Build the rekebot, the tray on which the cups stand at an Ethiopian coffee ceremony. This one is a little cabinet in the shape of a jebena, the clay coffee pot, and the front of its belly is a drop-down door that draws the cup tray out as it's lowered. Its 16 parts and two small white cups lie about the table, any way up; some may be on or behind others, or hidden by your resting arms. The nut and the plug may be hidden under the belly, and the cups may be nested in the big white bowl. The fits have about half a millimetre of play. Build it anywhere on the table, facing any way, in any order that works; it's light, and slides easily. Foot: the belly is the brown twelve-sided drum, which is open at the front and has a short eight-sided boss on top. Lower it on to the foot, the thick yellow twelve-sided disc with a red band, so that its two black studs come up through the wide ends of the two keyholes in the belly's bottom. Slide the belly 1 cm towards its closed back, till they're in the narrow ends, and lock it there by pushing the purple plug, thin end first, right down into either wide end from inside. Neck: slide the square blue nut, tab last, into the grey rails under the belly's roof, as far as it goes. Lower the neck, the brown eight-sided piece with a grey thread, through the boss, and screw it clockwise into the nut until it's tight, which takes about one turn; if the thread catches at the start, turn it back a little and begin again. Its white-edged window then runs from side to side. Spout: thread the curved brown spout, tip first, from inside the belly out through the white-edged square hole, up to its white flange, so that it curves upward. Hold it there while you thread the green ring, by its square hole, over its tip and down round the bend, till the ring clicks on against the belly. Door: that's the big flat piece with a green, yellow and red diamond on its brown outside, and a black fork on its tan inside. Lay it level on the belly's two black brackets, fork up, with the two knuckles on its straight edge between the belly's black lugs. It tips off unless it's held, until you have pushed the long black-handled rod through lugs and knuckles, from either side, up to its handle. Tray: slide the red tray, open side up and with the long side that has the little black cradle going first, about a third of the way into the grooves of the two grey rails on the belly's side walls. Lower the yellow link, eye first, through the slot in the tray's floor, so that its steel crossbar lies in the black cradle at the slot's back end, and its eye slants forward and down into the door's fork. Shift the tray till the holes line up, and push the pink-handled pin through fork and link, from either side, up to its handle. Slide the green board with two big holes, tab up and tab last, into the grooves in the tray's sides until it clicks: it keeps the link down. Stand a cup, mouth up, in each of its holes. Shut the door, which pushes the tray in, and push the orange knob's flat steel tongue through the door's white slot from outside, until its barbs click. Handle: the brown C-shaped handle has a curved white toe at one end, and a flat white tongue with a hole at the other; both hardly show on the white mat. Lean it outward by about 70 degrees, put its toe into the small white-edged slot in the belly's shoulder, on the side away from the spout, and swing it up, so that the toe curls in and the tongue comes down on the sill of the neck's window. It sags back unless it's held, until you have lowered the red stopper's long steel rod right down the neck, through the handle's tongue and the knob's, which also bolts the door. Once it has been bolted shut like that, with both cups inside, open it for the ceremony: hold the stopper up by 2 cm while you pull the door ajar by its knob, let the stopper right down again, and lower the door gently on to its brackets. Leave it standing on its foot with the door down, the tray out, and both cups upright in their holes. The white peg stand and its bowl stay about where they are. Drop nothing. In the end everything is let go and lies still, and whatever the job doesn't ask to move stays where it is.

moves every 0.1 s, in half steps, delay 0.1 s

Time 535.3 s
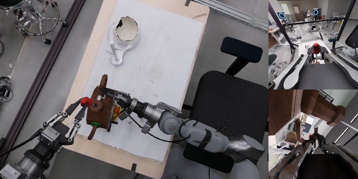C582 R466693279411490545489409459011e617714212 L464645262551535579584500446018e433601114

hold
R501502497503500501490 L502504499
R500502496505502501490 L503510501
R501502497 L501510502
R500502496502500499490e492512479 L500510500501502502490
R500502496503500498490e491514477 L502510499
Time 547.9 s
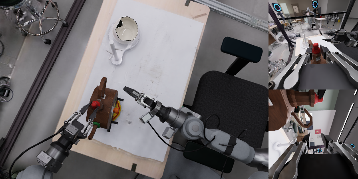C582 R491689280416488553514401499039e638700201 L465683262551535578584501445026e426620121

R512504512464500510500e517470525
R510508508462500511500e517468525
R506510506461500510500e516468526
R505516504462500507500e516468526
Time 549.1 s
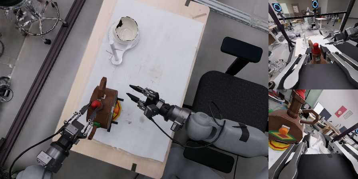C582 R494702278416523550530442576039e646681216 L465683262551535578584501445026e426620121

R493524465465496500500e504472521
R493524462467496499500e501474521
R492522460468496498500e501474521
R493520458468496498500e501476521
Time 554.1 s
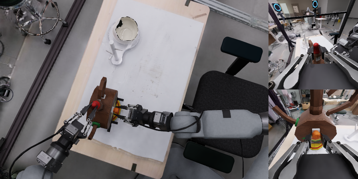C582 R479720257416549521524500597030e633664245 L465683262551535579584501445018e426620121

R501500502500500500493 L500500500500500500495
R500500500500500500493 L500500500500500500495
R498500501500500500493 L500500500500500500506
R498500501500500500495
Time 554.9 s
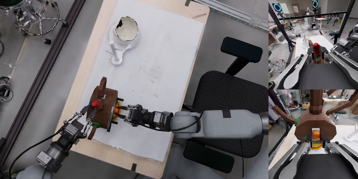C582 R479720257416549521524500597026e633664245 L465683262551535579584501445018e426620121

hold
L500488500
L500476500
L500468500
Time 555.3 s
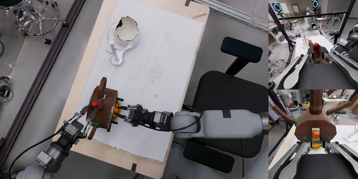C582 R479720257416549521524500597026e633664245 L465682262551535578584501445018e426619120

L501464502
L503476501
L502488499
L500496500
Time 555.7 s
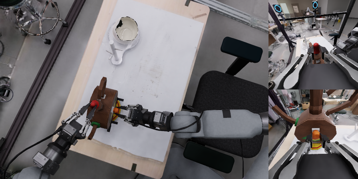C582 R479720258416549521524500597026e633663245 L465678262551535578584501445018e427617119

L500496500
L500496500
L501496502
L501496502
L500496500
L502496499
L503496501
L501496502
L500496500
L500496500
R506502499 L501496502
R514504496502500503500 L501496502
R517506494 L500496500
R515506493 L502496499
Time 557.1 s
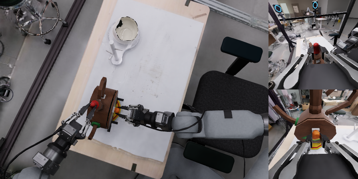C582 R481721257415548521524500597026e634662244 L465678262551535579584501445018e427617119

R513506494499500503500 L503496501
R511506495 L501496502
R511508495 L500496500
R511506495 L500496500
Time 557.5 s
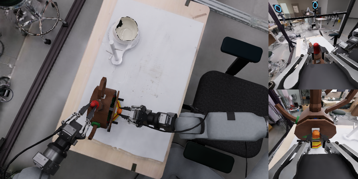C582 R483721257414547521524500597026e637662241 L465678262551535578584501445018e427617119

R511506495501500502500 L501496502
R510506497 L501496502
R507506496 L500496500
R507506496 L500496500
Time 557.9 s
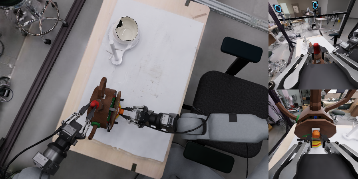C582 R484722256414546521524499597026e639663239 L465678262551535578584501445018e427617119

R508508498 L501496502
R510508497499500503500 L501496502
R510508497 L500496500
R510510497 L500496500
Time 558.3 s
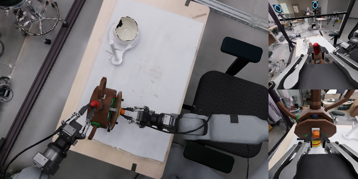C582 R486722256413544522524499597026e640663237 L465678262551535579584501445018e427617119

R510508497 L503496501
R511508495 L503496501
R508508498 L501496502
R503506498 L500496500
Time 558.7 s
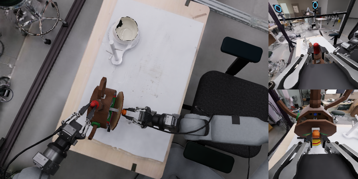C582 R487723256413544521524500597026e641664235 L465678262551535578584501445018e427617119

R502504499 L500496500
R502504499 L503496501
R502504499 L503496501
R502504499 L501496502
R502504499 L500496500
R502504499 L500496500
R502504499 L501496502
L501496502
L500496500
L500496500
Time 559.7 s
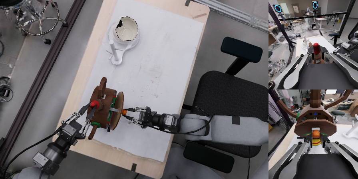C582 R487723256413544522524500597026e641664235 L465678262551535579584501445018e427617119

L503496501
L503496501
L501496502
L500506500
L500514500
L500518500
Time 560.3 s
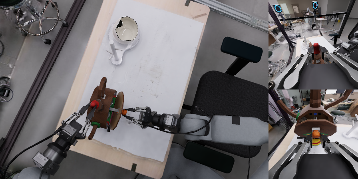C582 R487723256413544522524500597026e641664235 L465678262551535579584501445018e427617119

L500514500
L500512500
L501514502
L500518500
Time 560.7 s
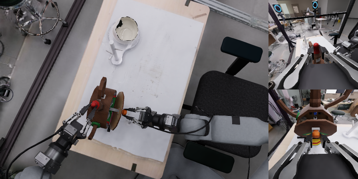C582 R488724256413544521524500597026e641664235 L465680262551534579584501445018e426618120

L500518500
L500514500
L500506500
hold
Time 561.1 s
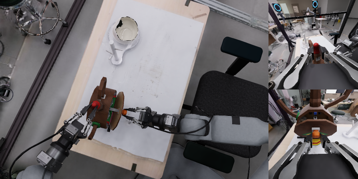C582 R488724256413544521524500597026e641664235 L465683262551534579584501445018e426620121

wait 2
R508506498500500504500
R518514496501500506500
R523520495
R523520495500500504500
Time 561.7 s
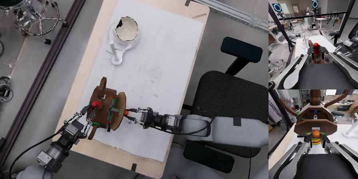C582 R490726255412542522524500597026e643665232 L465683262551534579584501445018e426620121

R513508499
R513512499500500504500
R513514499
R517520497501500506500
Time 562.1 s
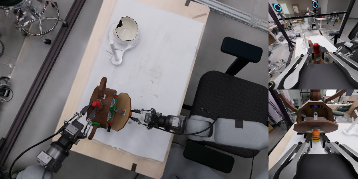C582 R493729254411540521523500597026e645665228 L465683262551534579584501445018e426620121

R517518497501500506500
R512514500
R507512500502500503500
R507514500504500507500
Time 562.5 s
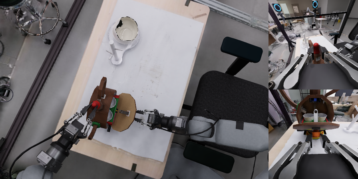C582 R497733253410538522523500597026e647666226 L465683262551534579584501445018e426620121

R511520498501500506500
R511522498501500506500
R505512501
R503514501500500504500
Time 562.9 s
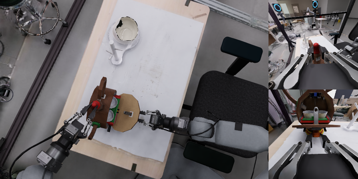C582 R499738253409534522523500597026e647668224 L465683262551534579584501445018e426620121

R501514502502500508500
R503518501502500508500
R503518501501500506500
R501512502e501530474
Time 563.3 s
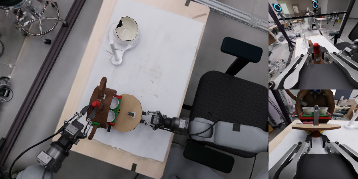C582 R500743252408531522523500597026e647672222 L465683262551534579584501445018e426620121

R499512503500500504500e502534468
R496510505
R496510505503500505500
R495506503503500505500
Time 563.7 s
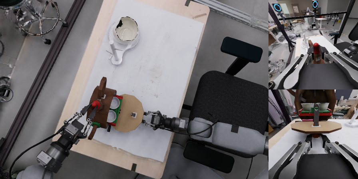C582 R501747252407530522523500597026e647678217 L465683262551534579584501445018e426620121

R497504502e498532466
R497502502503500505500e498536459
R496500505501500506500
R496502505
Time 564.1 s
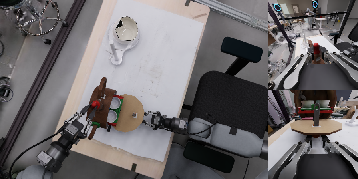C582 R501749252407528522523500597026e646683212 L465683262551534579584501445018e426620121

R496498505e497520476
R497498502e497526469
R496498505503502505500
R496500505
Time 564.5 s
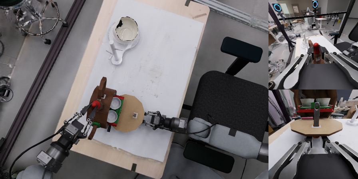C582 R501751252406527522523500597026e646686208 L465683262551534579584501445018e426620121

R496502505
R496500505
R496500505e492524472
R495500503502500503500e493530465
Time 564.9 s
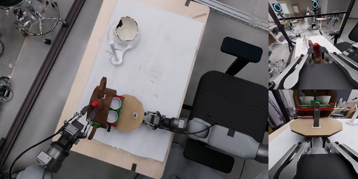C582 R500753252406526523524500597026e645689206 L465683262551534579584501445018e426620121

R496500505
R496500505
R496502505502500503500
R498500504e492516484
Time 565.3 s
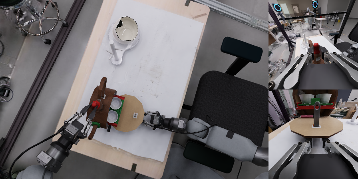C582 R500754252406524523524500597026e644692202 L465683262551534579584501445018e426620121

R498498504e495512484
R498496504
R498498504
R499498503
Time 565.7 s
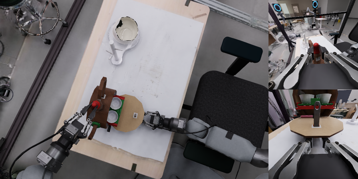C582 R500754252406524523524500597026e643694200 L465683262551534579584501445018e426620121

R499498503
R498496504
R498496504
R499498503
R499498503
R498496504
R498496504
R499498503
R499498503500500500514 L500500500500500500515
R498496504500500500514 L500500500500500500515
R498492504501500502511 L501496502500500500511
R496490505 L502494503
